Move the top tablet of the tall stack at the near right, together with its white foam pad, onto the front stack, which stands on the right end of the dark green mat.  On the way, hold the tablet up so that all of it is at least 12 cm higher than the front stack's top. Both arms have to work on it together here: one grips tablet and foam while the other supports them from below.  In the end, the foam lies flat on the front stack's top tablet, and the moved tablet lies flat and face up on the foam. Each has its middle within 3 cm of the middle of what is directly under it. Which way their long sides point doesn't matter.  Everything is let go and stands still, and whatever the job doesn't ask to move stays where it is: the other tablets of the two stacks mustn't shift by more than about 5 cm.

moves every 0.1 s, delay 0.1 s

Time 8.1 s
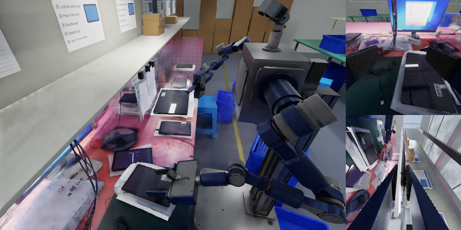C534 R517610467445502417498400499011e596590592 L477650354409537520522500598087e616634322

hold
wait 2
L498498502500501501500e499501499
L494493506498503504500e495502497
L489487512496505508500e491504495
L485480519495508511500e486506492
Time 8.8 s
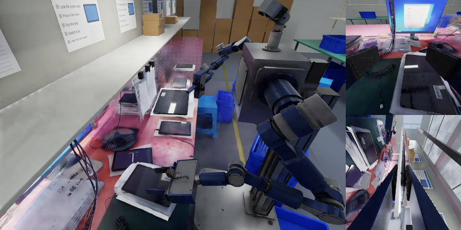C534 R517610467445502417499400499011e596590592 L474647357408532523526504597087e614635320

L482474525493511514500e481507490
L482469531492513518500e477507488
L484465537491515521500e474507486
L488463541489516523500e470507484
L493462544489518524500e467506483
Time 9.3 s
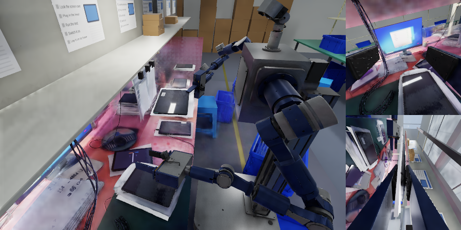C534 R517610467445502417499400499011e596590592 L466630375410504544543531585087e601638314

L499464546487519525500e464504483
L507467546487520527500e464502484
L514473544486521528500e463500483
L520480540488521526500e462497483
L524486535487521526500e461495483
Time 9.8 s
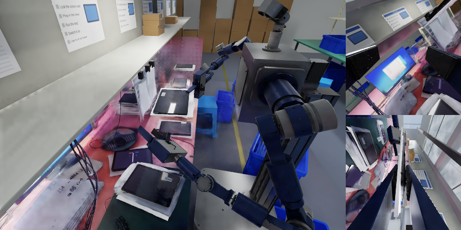C534 R517610467445502417499400499011e596590592 L471615399438480576543572554087e582638305

L526493528487521524500e462492483
L529499521487521523500e463490484
L529504514487520522500e466488485
L527509506488519520500e469487486
L524512499489517517500e472486487
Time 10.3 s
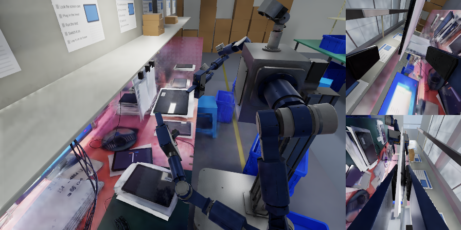C534 R517610467445502417499400499011e596590592 L487616409481483597522595521087e563633297

L521513495490516514500e475486488
L517512491491514512500e478486490
L514511489493512510500e483488491
L511509490494509508500e487490493
L508506492496506505500e491492495
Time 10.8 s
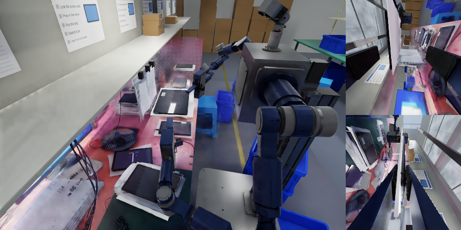C534 R517610467445502417499400499011e596590592 L495622404508497600503600503087e552627292

L503504494498503503500e495496497
L501502498e498499499
hold
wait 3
L497497503
L495494507
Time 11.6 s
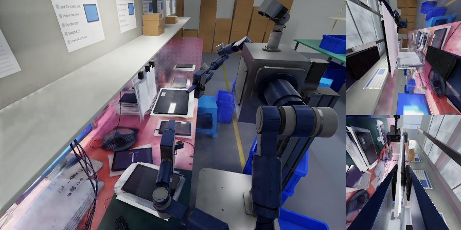C534 R517610467445502417499400499011e596590592 L496623403510499599500600501087e550625291

L490489514
L486485519
L485484520500500500491
L485484520500501500491
L485484519500500501485
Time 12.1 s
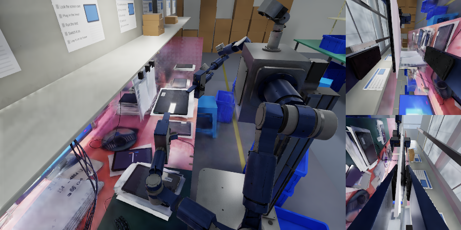C534 R517610467445502417499400499011e596590592 L490616412511500599501600500080e541624295

L486484519500500501488
L486485519500500500484
L486485519500500500487
L489486515500500500489
L492487511500500500492
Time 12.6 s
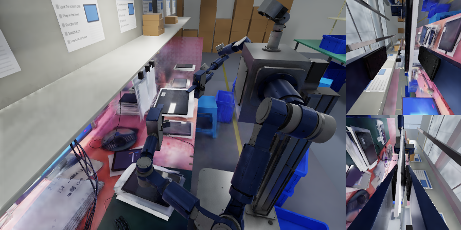C534 R517610467445502417499400499011e596590592 L483609422511500599501600500056e531622302

L496491506
L499495502
L499498500
hold
hold
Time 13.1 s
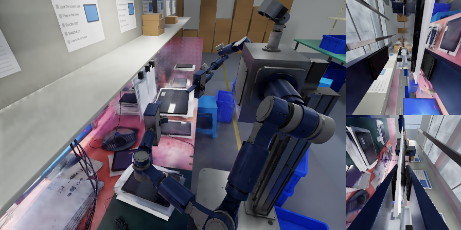C534 R517609467445502417499400499011e596590592 L481606424511501599501600499051e527621303

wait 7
L501501500500500500488
L500503500500500500488
L500505500500500500495
L500503500
L500503500500500500486
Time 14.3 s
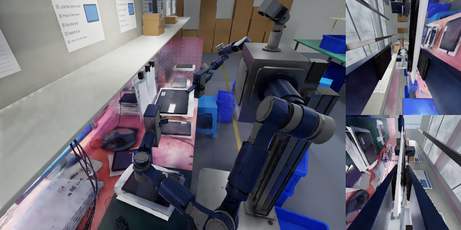C534 R517609467445502417499400499011e596590592 L481608424511501599501600499041e528621304

L500504500500500500486
L500505500500500500494
L500503500
L501503500500500500486
L500505500500500500487
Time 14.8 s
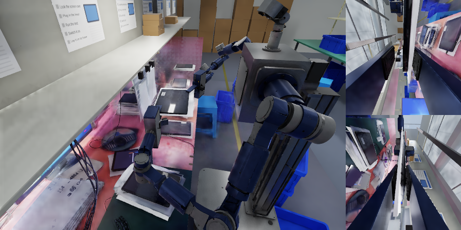C534 R518609467445501416499400499011e596590592 L481610424511501599501600499020e528622304

L500505500500500500495
L500503500
L500502500500500500484
L500500500500500500484
L500500500500500500489
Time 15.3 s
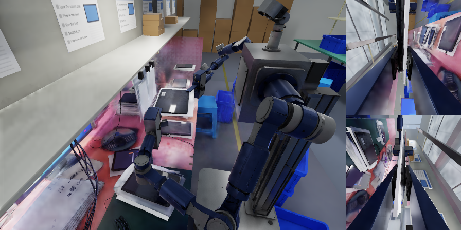C534 R518609467445501417498400499011e596590592 L481611424511500599501600499012e529623304

L501501500500500500489
L500500500500500500489
R500500500500500500540
R500500500500500500540
R500500500499500499523
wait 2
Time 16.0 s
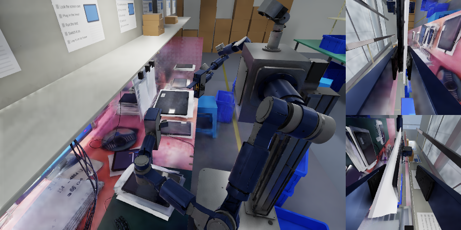C534 R518608467445501416500400499051e597590593 L481612424511501599500600499011e529623304

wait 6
R503501507e507496503
R512504524e524484510
R522506541e539470515
R528505548e544459514
R528502542e539459509
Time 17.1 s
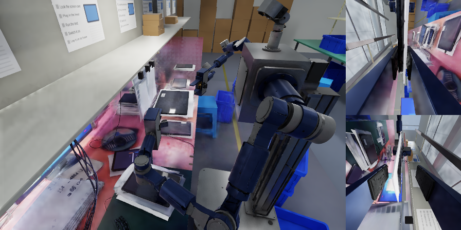C534 R524609478446500416500400500051e606583596 L481612424511501599501600499011e529623304

R520500527e525471504
R507501511e510488501
R501500502
hold
hold
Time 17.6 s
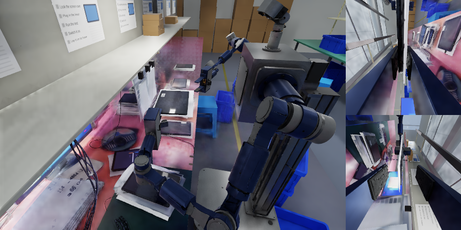C534 R531609488445501416500400499051e616572598 L481612424511501599501600499011e529623304

hold
L497503498500499501490e502502501
L489509490501496501490e508507501
L479518478502493501490e515512501
L471528467503490501490e521515502
L468538456503487500490e527518503
